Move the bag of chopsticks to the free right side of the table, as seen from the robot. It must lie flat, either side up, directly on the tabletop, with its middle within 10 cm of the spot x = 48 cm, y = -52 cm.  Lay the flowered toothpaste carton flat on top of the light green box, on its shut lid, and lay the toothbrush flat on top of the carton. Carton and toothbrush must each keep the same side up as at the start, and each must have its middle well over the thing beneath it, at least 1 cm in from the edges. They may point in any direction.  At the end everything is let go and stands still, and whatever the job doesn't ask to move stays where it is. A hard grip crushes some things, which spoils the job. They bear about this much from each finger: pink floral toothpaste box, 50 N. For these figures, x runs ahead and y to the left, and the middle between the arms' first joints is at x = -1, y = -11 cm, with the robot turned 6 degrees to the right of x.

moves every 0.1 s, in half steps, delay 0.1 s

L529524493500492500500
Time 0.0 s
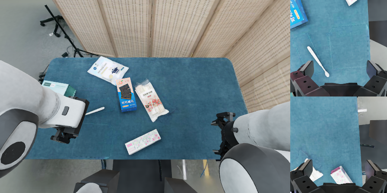C568 R565616255498600501487501401085e553532137 L441616268497600499486498401085e429532151

L559548487500484500500
L604584476501472497500
L636612468501466497500
L650632462499460498500
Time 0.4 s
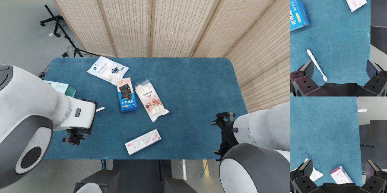C568 R565616255498600501487501401085e553532137 L447619267497600500492500400085e430532151

L652638461497458499500
L650640462497458497500
L652638465497458497500
L650636466496458495500
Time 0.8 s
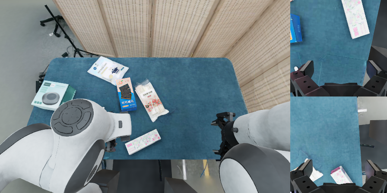C568 R565616255498600501487501401085e553532137 L472639261498600502515503401085e433529157

L650634466494458496500
L634630468493460494500
L621624473491462495500
L590616483491474495500
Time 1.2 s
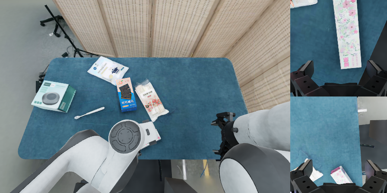C568 R565616255498600501487501401085e553532137 L492656255498600504534504406085e441525173

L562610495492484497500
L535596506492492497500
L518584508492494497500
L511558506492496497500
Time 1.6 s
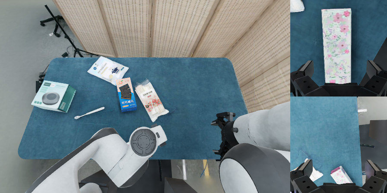C568 R565616255498600501487501401085e553532137 L501670253499600503542503409085e446525192

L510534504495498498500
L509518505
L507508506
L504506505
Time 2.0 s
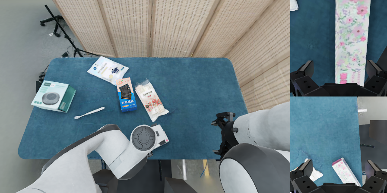C568 R565616255498600501487501401085e553532137 L502675253500600500542500409085e447526201

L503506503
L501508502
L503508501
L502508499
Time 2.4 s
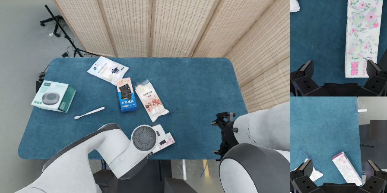C568 R565616255498600501487501401085e553532137 L502675254500600501543501410085e447526201

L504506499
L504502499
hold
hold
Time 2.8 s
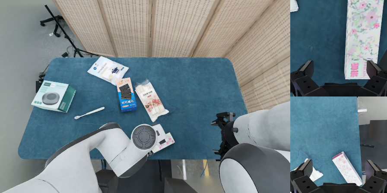C568 R565616255498600501487501401085e553532137 L502676254500600500543500410085e447527203

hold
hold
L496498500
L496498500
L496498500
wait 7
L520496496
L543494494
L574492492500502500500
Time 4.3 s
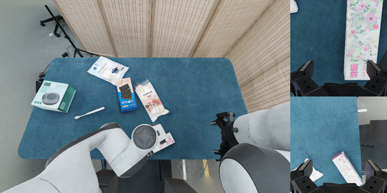C568 R565616255498600501487501401085e553532137 L503676254500600500543500410085e447527203

L601492490500504500500
L606498486496506501500
L602508485494504500500
L575526489492504501500
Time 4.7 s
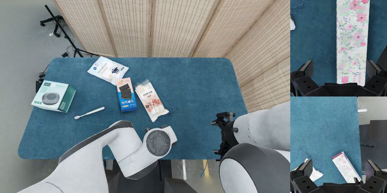C568 R565616255498600501487501401085e553532137 L512673253500600504542503409085e449527204

L552542494492502501500
L527542498492500501500
L517536500492500501500
L513526501494500500500
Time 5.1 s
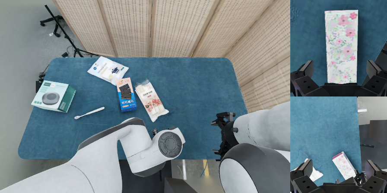C568 R565616255498600501487501401085e553532137 L520675252501600503541502409085e451529210

L514516503
L516512502
L515510500
L513510499
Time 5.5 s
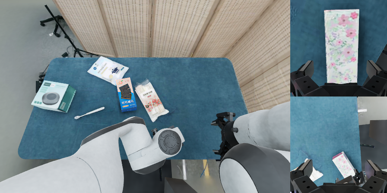C568 R565616255498600501487501401085e553532137 L521677252500600501541501409085e452531212

L508510499
L504508500
L501504502
hold
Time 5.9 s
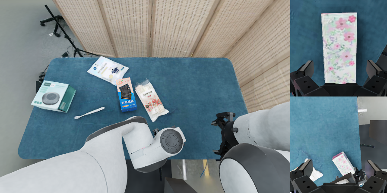C568 R565616255498600501487501401085e553532137 L522678252501600500541500409085e453531214

hold
L497496499
L497496499
L497496499
L497496499
L497496499
L497496499
L497496499
L497496499
L497496499
L497496499
L497496499
L497496499
L496496500
L496498500
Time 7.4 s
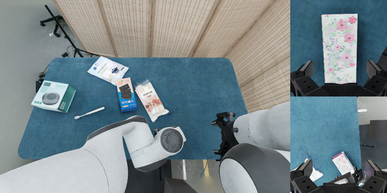C568 R565616255498600501487501401085e553532137 L523678252501600500541500409085e453532215

L495500498
L495500498
L497502497
hold
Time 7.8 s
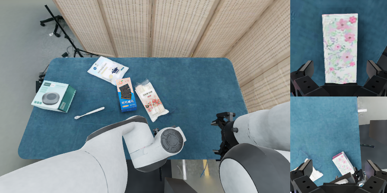C568 R565616255498600501487501401085e553532137 L522678252500600500541500409085e453532214

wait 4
L500510500
L502522499
L502536499500498500500
L504550500
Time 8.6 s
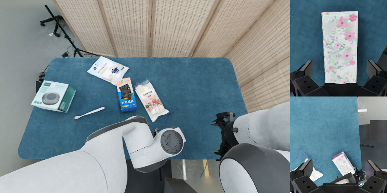C568 R565616255498600501487501401085e553532137 L521679252499600501541501409085e453532215

L508556499
L513558499494498496500
L514556499493498494500
L518552502493498494500
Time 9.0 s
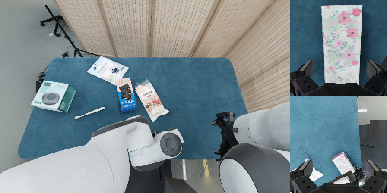C568 R565616255498600501487501401085e553532137 L520683251498600502542503409085e455533217

L519540505496500495460
L522532506496500495460
L523524508498500494460
L523520508498500494460
